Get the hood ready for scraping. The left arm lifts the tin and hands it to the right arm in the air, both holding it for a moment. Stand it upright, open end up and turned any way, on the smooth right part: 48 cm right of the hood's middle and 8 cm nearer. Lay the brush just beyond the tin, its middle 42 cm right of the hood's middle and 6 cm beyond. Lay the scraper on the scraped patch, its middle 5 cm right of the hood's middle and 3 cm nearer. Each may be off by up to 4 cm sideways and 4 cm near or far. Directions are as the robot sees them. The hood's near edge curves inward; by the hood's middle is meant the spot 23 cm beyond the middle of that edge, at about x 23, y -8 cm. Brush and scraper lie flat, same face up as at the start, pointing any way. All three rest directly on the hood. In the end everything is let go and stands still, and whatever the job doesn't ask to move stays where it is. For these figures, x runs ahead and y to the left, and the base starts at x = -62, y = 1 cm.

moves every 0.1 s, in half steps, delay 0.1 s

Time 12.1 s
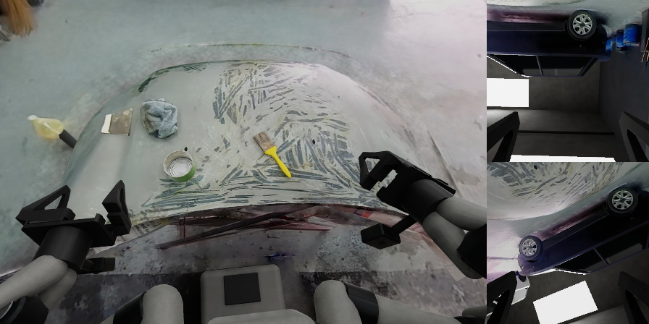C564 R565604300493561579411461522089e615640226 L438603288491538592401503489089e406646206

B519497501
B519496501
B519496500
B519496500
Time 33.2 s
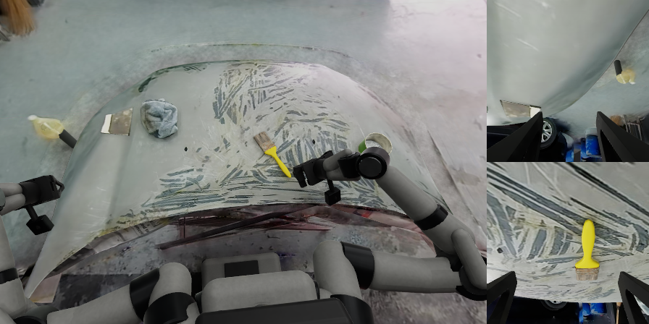C564 R549686333478590538414501449089e616634258 L363681311492590543406507467047e403645226

R393502470492460495500
R406506472492464495500e458438570
R416506473492468495500e457466562
R454516479490484499500
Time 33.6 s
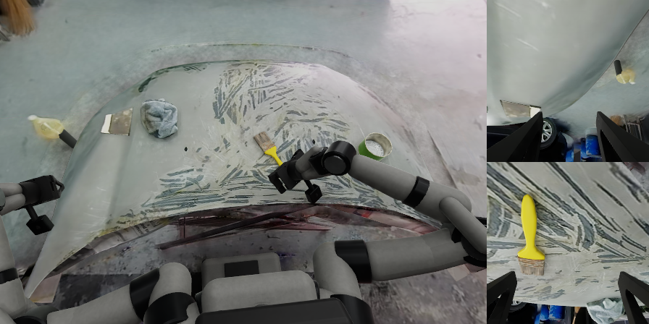C564 R530684330472591531429502429089e611619270 L363681311491590543406507467047e403645226

R486518482492494499500
R494498495
R496496498
R496496498
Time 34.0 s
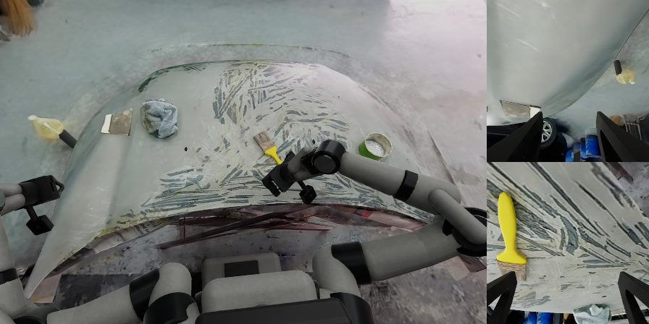C564 R529687328472592527431501427089e608619273 L363681311491590543406506467047e403645226

R496496498
R498498500
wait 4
B505502496
B509504492
B513507490
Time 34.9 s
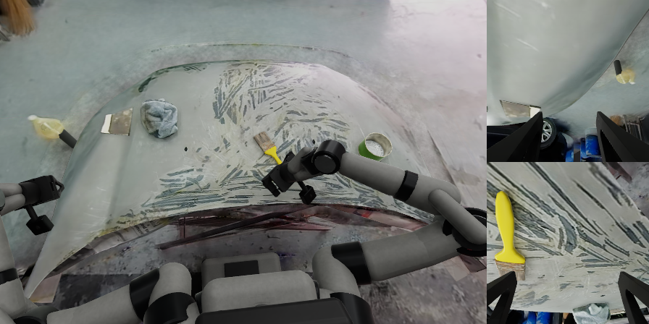C564 R529687328472592527431500427089e608619274 L363681312492590543406506468047e403645227

B516509488
B516510488
B516510488
B516510487
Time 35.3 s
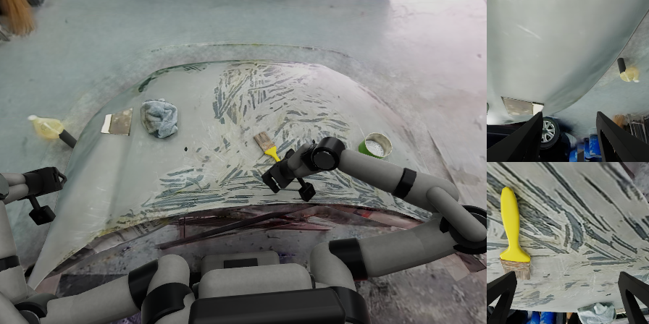C564 R529687331472592527429500429089e607619275 L363681320493590543405506470047e401645233

B516510487
B516510487
B516510488
B516511488
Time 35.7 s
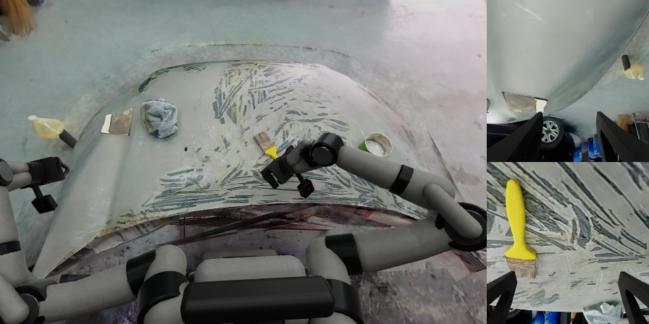C564 R529687334473592528427500431089e605619276 L363681327494590543404506473047e398645240

B516511487
B516511487
B517510487
B517510487
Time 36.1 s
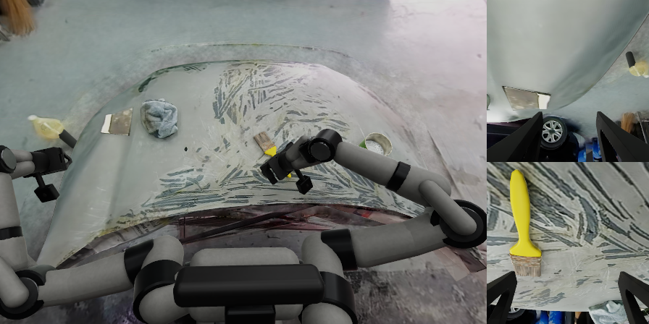C564 R528687338474592529426500433089e604619277 L362681335495590543403506475047e395645247

B516510487
B516511487
B516511487
B516511488
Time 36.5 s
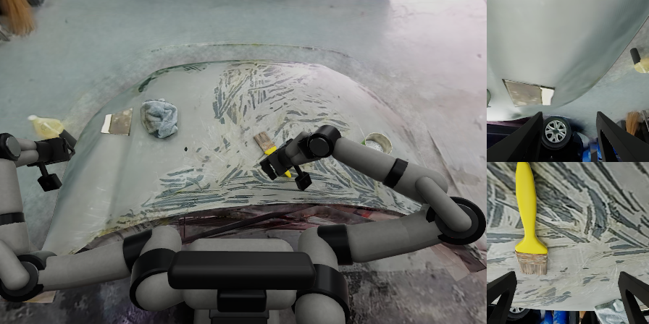C564 R529687341475592529424500435089e602619278 L362681342496590543403506478047e393645253

B516510488
B516510488
B516510487
B516510487
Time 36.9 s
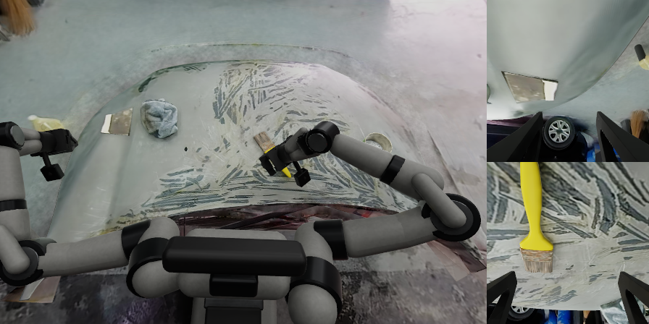C564 R529687344475592530422500437089e600619280 L363681351497590543402506481047e391645261

B516511487
B516511487
B516511487
B516511487
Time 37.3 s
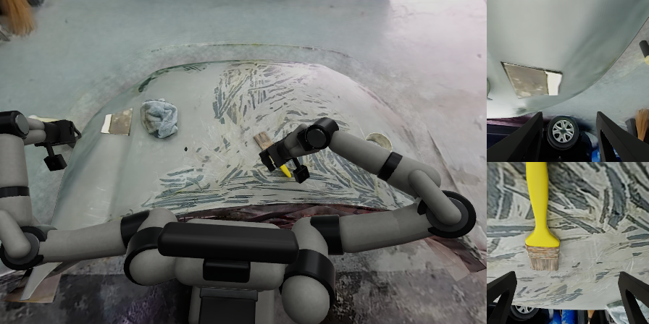C564 R529687348476592531420500439089e599619281 L363681359499590543402506483047e389645268

B516510488
B516510488
B516510488
B516510487
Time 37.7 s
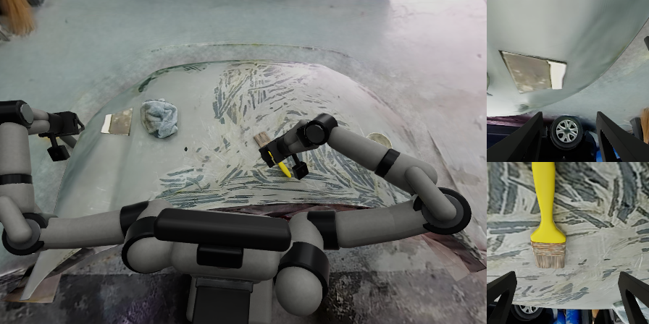C564 R529687351477592531419500441089e597619283 L364681367500590543401506486047e387645275

B516511487
B516511487
B516511487
B516511487
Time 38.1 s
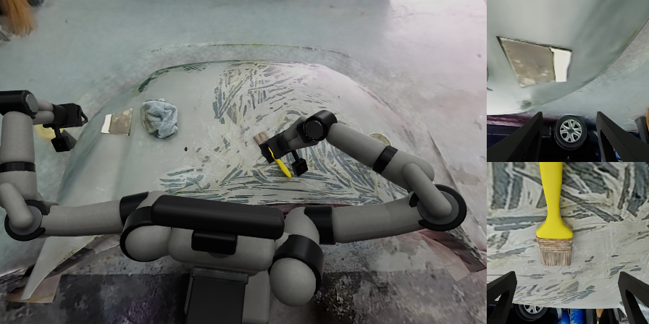C564 R529687354478592532417500444089e596619284 L364681374501590543401506489047e385645282

B516510487
B516510488
B516510488
B516511487
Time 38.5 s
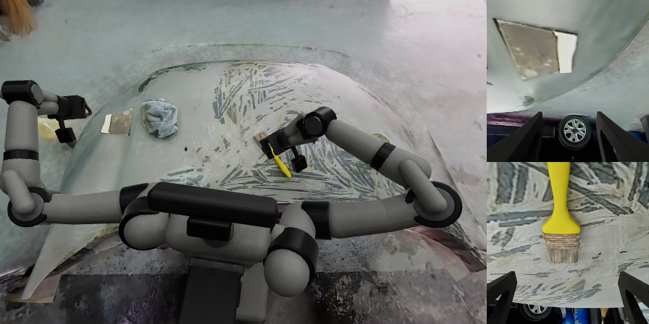C564 R530687357479592533416500446089e595619286 L365681381502590543401506491047e384645289

B512508491
B508506495
B504503498
hold
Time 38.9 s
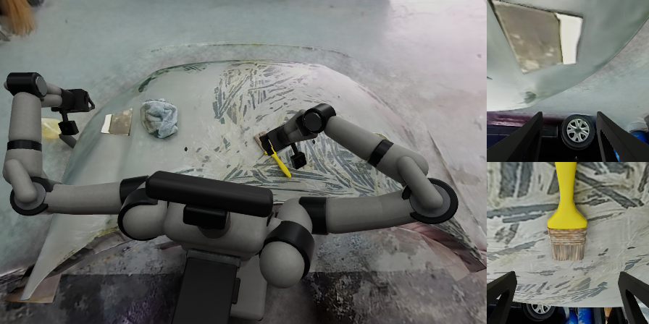C564 R530687360479592533415500447089e593619287 L366681387503590543400506493047e383645294

hold
hold
R493522509 L501512504
R489546518 L501526508
R487566520 L502550516498498500500
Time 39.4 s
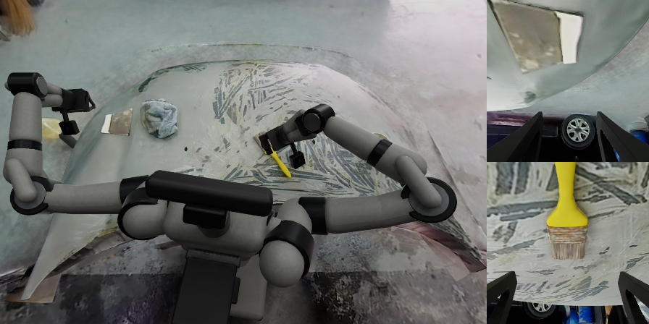C564 R529690362479591534415500448089e593620289 L366683388503590544400507493047e383645295

R490568516 L503558520
R494550511 L502550514
R497532505 L499538508496498501500
R501518504e492484515 L499536508
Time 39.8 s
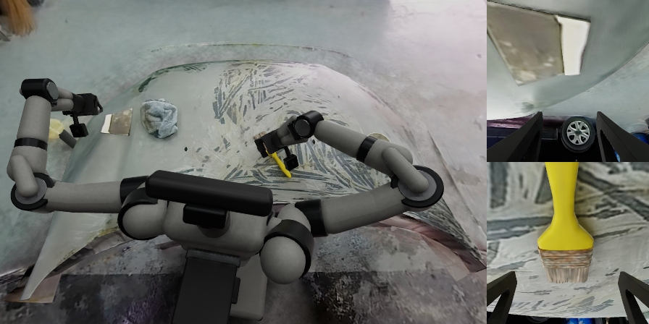C564 R527700365479592533415499447089e591621295 L368692392503590543401507492047e383644296

R502516502e494480513 L499536506
R501506504 L498532502
R498502502 L498526500
R500504500 L498518500
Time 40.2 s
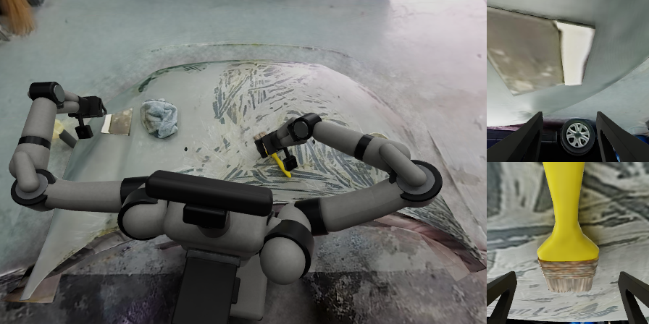C564 R527703365479592534414499448089e591620296 L368698393503591542400506492047e383644298

R500508500 L496516499
R500512500e494486511 L495516497
R502516498e494486513 L497520494
R502512498 L497522494
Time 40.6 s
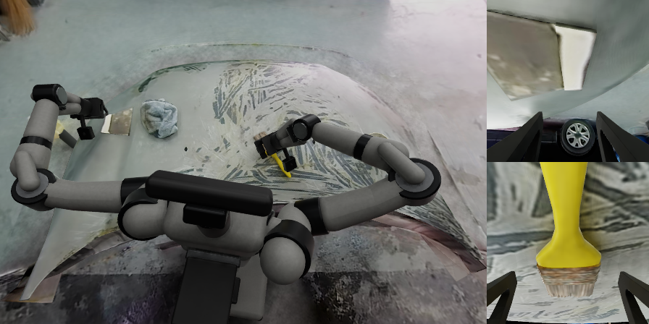C564 R528706365479592533414499449089e590619297 L368700393502590543400506492047e383644298

R500504500 L497518496
R500504500500496498460 L499510496
R500502498500498498460 L498504498
R502502498500498498460 L498504498
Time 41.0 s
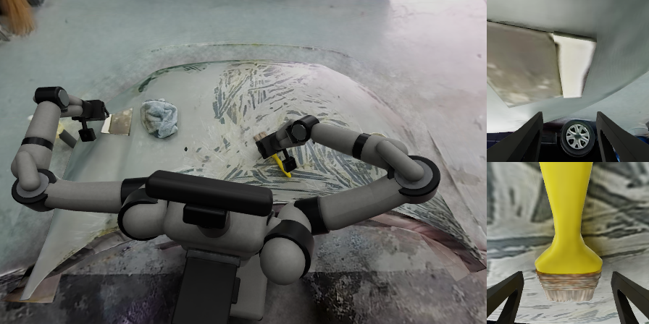C564 R527706365479592533415500447056e590619298 L368702393502591542400506492047e383644298

R504500499500500498460 L498504498
R504500499500500498460 L497504496
R504500499500500498460 L497502496
R502500500500500498460
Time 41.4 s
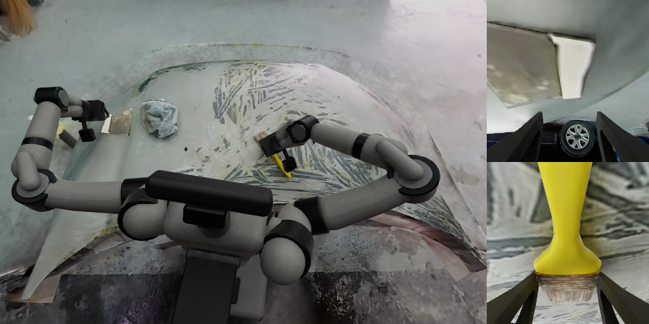C564 R527706365479592533415500447050e590618298 L368702393502591542401506492047e383644298

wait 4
R502476500
R502454500
R516430510500506502490
R530418522502514502490
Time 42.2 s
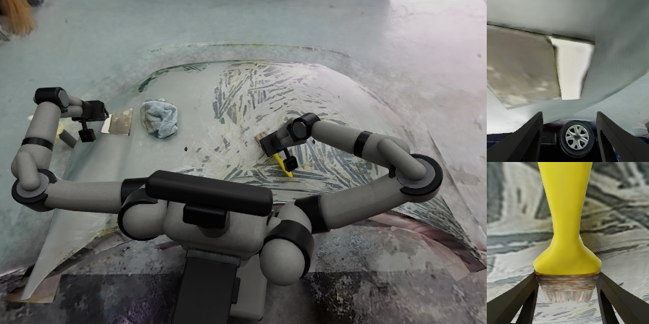C564 R529701365480593532415499448050e590616297 L367702393502591542401506492047e383644298

R560440537502526502490
R589466549504536501490
R601488549502542502490e518530473
R594490544500540502490e513526482
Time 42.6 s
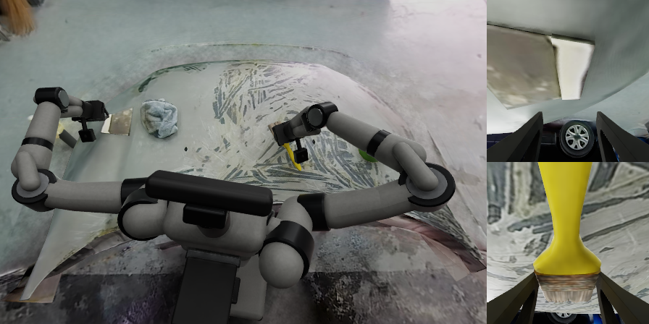C564 R543694372487593535405499467050e592616292 L367702393502591542401506492047e383644298

R592492546500540502490
R592496542498540502490
R591498540498542502490
R590496543500542502490
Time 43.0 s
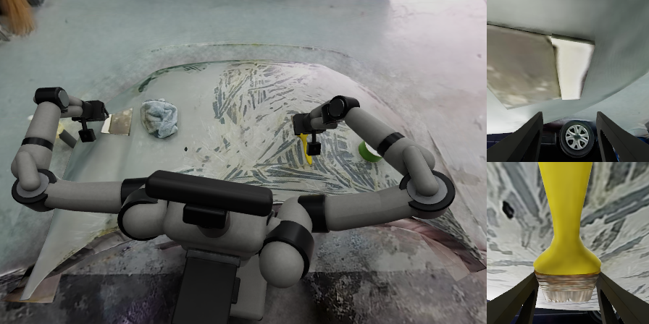C564 R562694380496593536400497495050e593618291 L367702393502591542401506492047e383644298

R588494545502540502490
R590494543500540500490
R590496543500540500490
R590496545500540500490
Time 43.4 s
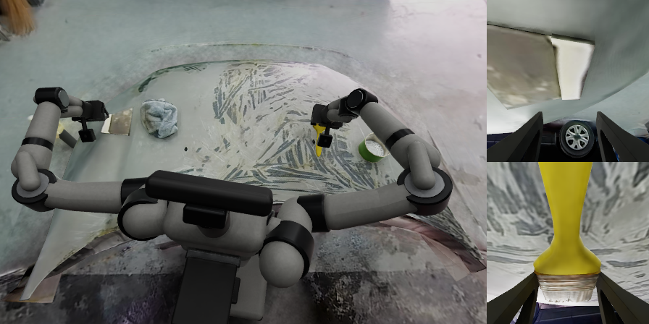C564 R580694388505593536403497523050e592617294 L367702393502591542401506492047e383644298

R590496545500540500490
R590496543500540500490
R590498545500540500490
R592500544498540500490e462494567
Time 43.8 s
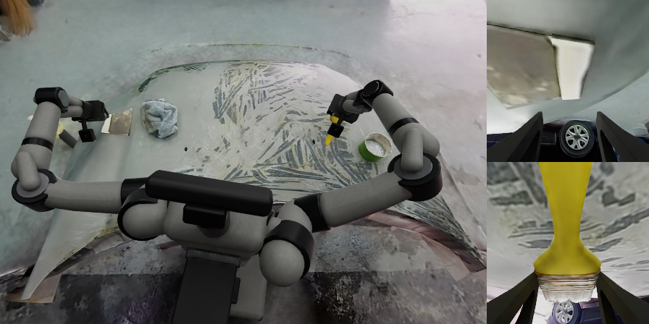C564 R599694396514594532413496550050e588617303 L367702393502591542401506492047e383644298

R588508543498536500490e455510574
R578512546500532502490
R539540532500520502490
R513568516500508502490
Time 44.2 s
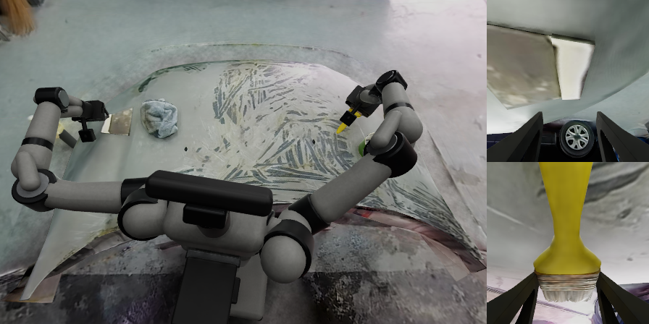C564 R617696403524593527428498569050e581622314 L368702393502591542401506492047e383644298

R490568504
R496542503
R493516509
R498510510
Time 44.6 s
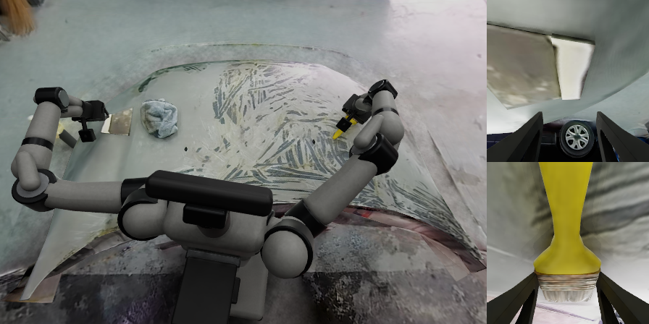C564 R616708402522594525428498570050e578629318 L368702393502591542401506492047e383644298

R495504509
R497500507
R495496507
R495496507
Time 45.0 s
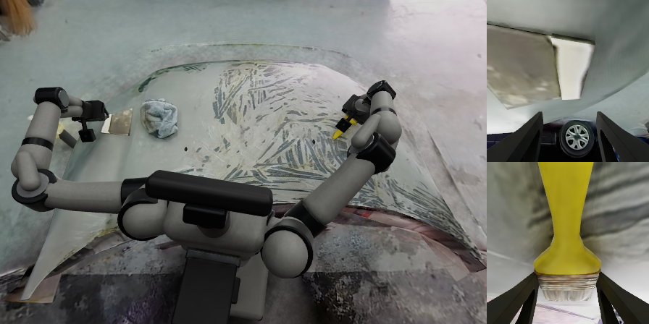C564 R616709403522594525428498569050e577630319 L368702393502591542401506492047e383644298

R495496507
R497496507
R495496505
R497496505
R498496502
hold
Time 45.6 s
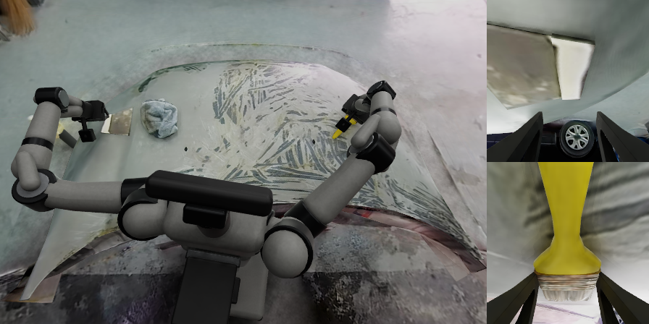C564 R616709403521594526428497569050e577630319 L368702393502591542401506492047e383644298

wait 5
R500498500500500500526 L500514500
R500498502500500500526 L500526500502498498500
R500498502500500500524 L500536500
R502500498500500498506 L500536500
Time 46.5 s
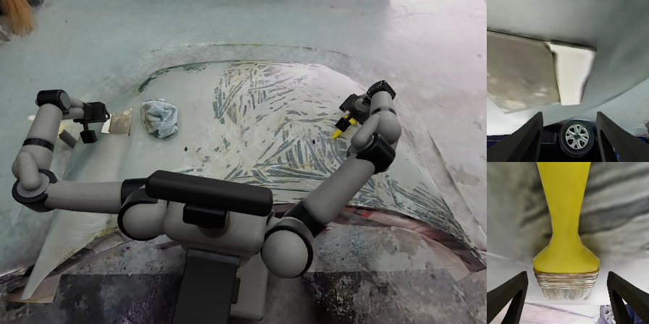C564 R616708404521594527428496569074e578629319 L368707393503590543401508491047e383645298

R504480497 L500524502
R501462496 L502512502
R509434495 L501504504
R509422495 L500506502
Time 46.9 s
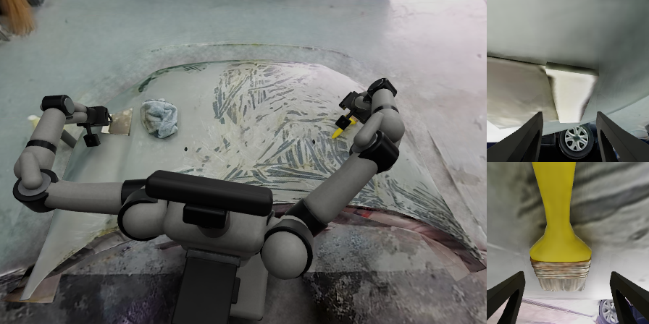C564 R615703404521594528428496569075e578625318 L368710393503590543401508491047e383645298

R509428493 L500506502
R510436488 L500506502
R509450482 L500504502e497506496
R512456484 L500502502e497508496
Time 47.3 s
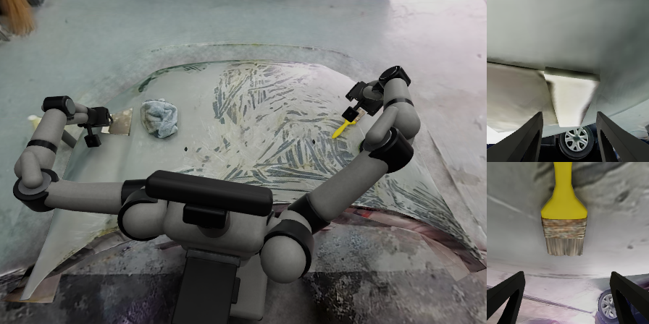C564 R616689403521594528428495569075e580618315 L367712392503591542401508491047e383645298

R512466486 L499498506
R510478484 L505498505
R508492487 L503498504
R508492489 L502502502
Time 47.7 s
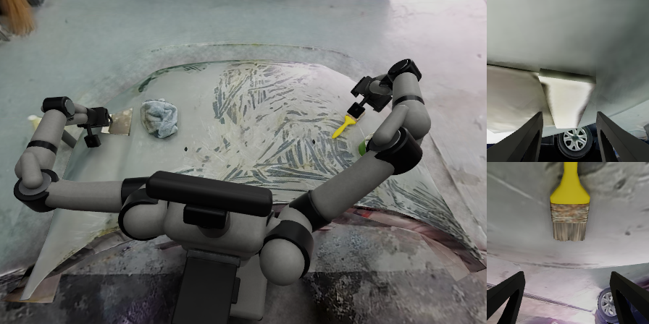C564 R617683402521593529428495569075e581614313 L367712393503590543401508490047e383646298

R508494487 L503502504
R508488489 L503502504
R506490489 L502502502
R506492489 L502502502
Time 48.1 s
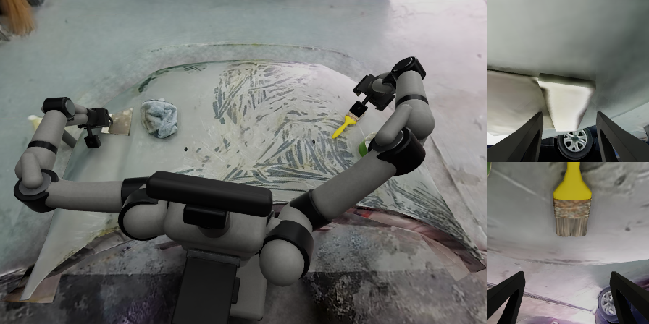C564 R618681401521593529428495569075e581613312 L367712393503591542401508490047e383646298

R508492487 L502502502
R508494489 L505502503
R505500491 L503502504502502500460
R505504491 L503502504502502500460
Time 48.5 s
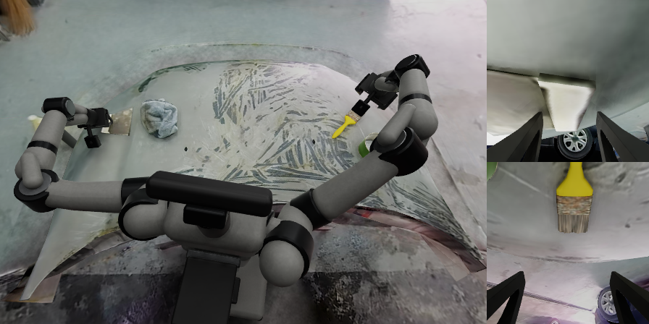C564 R618679400521593529428495569075e581612311 L367712393503590543401508490034e383646298

R505504493 L502502502502500502466
R505504493 L502504502500500502473
R505506493 L504504501500500500473
R503504495 L502502502500500500473
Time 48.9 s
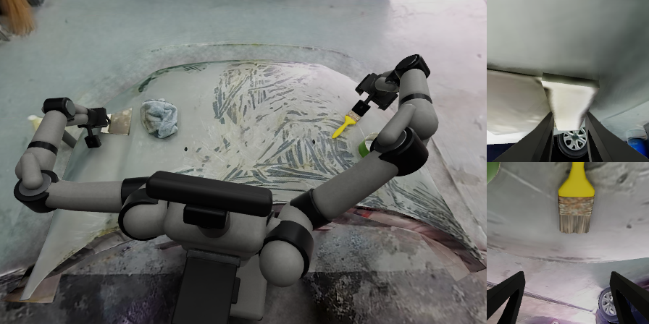C564 R619679400522594528428496569075e581612311 L367712393503590543401508490028e383646298

R502504498
hold
hold
hold
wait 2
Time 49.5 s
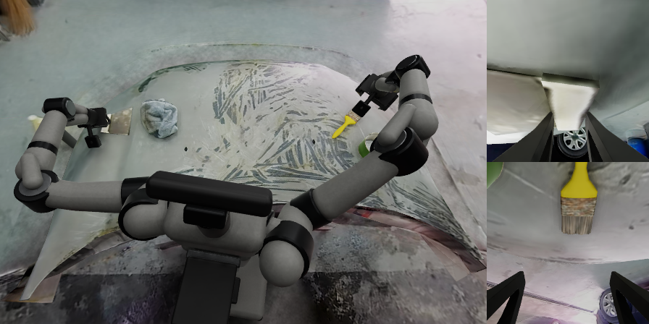C564 R619679399522594527428497569075e581612311 L367712393502590543401507490028e383646298

L500486500
L500472500
L503434491
L499400492
L500378490
L503378483
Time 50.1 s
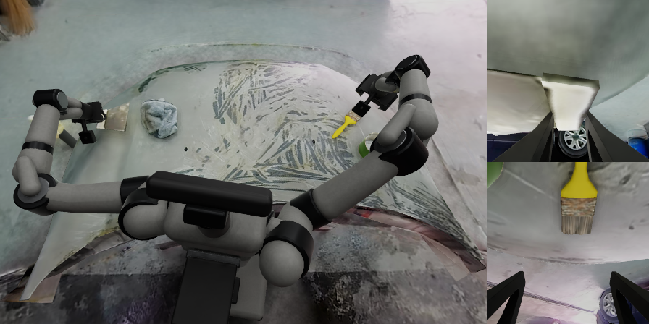C564 R619679399522594527428497569075e581612311 L368697391503591542401507491028e383647295

L537400478502506500490
L572420479504510499490
L604460478502514500490
L606484481502514502490
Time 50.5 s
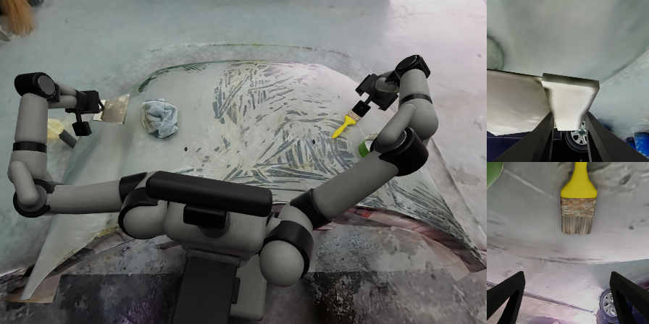C564 R619679399522594527428497569075e581612311 L381682387504590543400506496028e383648293

L615498482502516500490
L612500480502516500490
L610506481502516502490
L612506480500516502490
